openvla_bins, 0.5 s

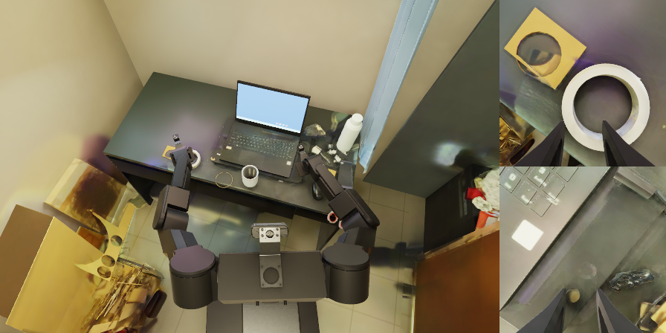R 255 16 1426, -10 19 98, 93 -32 16, 29. L -320 -38 1439, -14 9 99, 93 -32 16, 35. Camera 1298, -1 -48 -88

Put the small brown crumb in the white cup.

128 128 128 130 129 128 36 217 115 113 92 148 141 91
